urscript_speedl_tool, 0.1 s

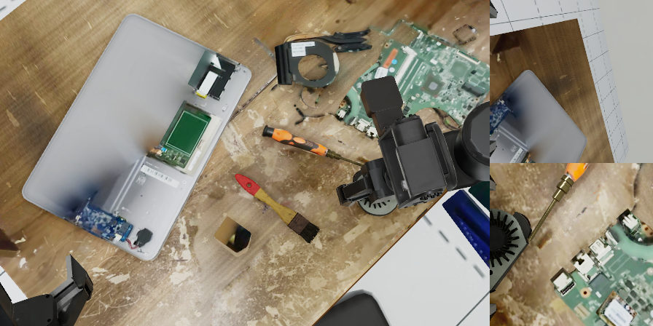R 207 937 183, -1 100 0, 97 1 25, 102. L -269 775 53, -27 59 76, 95 2 32, 107. Camera 944, 0 97 24, 100 0 0

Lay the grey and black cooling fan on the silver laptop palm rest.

speedl(in_tool([0.002, 0.005, 0.009, 0.00, 0.00, 0.00]), a=5) # right
rq_move(19) # right
speedl(in_tool([0.000, 0.000, 0.000, 0.00, 0.00, 0.00]), a=5) # left
rq_move(0) # left
